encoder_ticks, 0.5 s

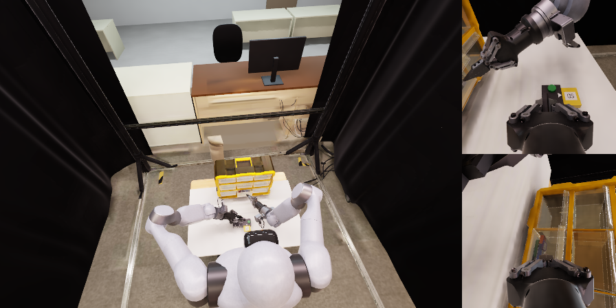R joints 21 71 -127 86 37 -16 54, 579 -66 72, 81 47 -35, 30 17 94, 0. L joints -15 -53 97 -84 -57 -11 22, 408 -16 47, -2 -77 -64, -100 2 0, 13. Camera -80 74 1383, 63 -3 -78, -9 -100 -3
2283,2861,605,3028,2474,1870,2659,0,1882,1443,3155,1097,1404,1922,2299,13

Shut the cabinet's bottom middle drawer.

2279,2851,631,3002,2453,1875,2628,0,1882,1443,3155,1097,1404,1922,2299,2
